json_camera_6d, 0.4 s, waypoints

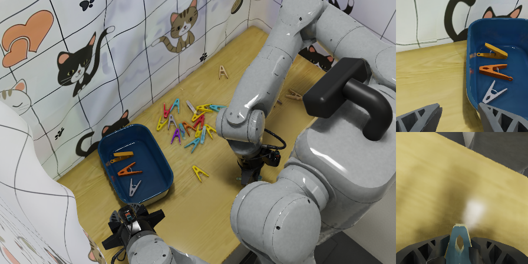R 159 124 1156, 26 57 78, -33 81 -48, 20. L -182 192 1006, -42 -31 85, 86 -44 26, 30. Camera 1102, 0 -51 -86
{"right": {"position": [0.159, 0.124, 1.156], "rotation": [0.906, 0.136, -0.401, -0.334, 0.811, -0.480], "gripper": 0.020}, "left": {"position": [-0.182, 0.192, 1.006], "rotation": [-0.290, -0.843, -0.452, 0.862, -0.436, 0.259], "gripper": 0.030}}

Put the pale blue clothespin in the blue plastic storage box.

{"right": {"position": [0.022, 0.092, 1.091], "rotation": [0.724, 0.375, -0.579, -0.651, 0.649, -0.393], "gripper": 0.000}, "left": {"position": [-0.182, 0.192, 1.007], "rotation": [-0.290, -0.843, -0.452, 0.862, -0.436, 0.259], "gripper": 0.030}}
